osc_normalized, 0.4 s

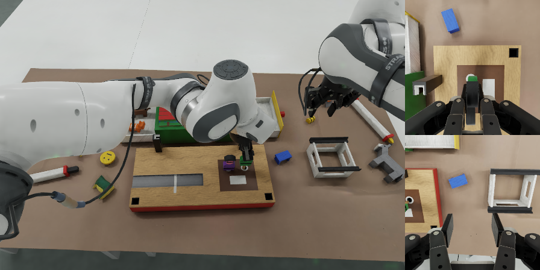R 481 -326 264, 0 0 -100, 8 -100 0, 52. L 409 -133 147, 2 -24 -97, -100 -7 0, 16. Camera -2 -10 827, 57 2 -82, 4 -100 0

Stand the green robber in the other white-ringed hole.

[0.000, 0.000, 0.000, 0.000, 0.000, 0.000, -0.19, 0.003, 0.001, 0.001, 0.000, 0.000, 0.000, 1.00]
